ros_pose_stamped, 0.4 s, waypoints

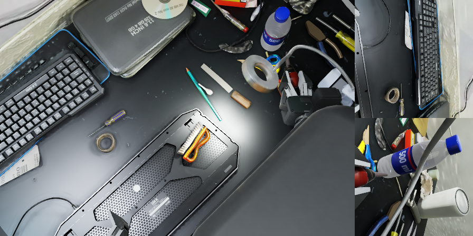R 189 -353 66, 70 -61 -37, -67 -74 -4, 29. L 262 222 120, 81 -15 -57, -16 -99 2, 107. Camera 174 45 879, 16 -15 -98, -68 -73 0
right_pose: {position: {x: 0.1886, y: -0.3528, z: 0.0656}, orientation: {x: 0.768, y: -0.308, z: 0.531, w: 0.184}}
right_gripper: {position: 0.0293}
left_pose: {position: {x: 0.2617, y: 0.2219, z: 0.1199}, orientation: {x: 0.883, y: -0.066, z: 0.461, w: 0.048}}
left_gripper: {position: 0.1066}

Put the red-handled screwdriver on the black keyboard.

right_pose: {position: {x: 0.2005, y: -0.2067, z: 0.0840}, orientation: {x: 0.801, y: -0.102, z: 0.583, w: 0.092}}
right_gripper: {position: 0.0156}
